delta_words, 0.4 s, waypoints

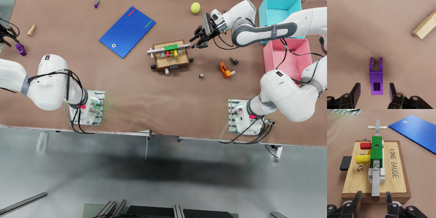R 183 897 616, -70 71 -11, -17 -1 98, 41. L -990 962 658, 12 96 -24, 89 1 46, 50. Camera 1035, 0 98 22, 100 0 0

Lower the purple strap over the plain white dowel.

R close 1 L right 4 down 31 near 10 tipaway 0 open 1
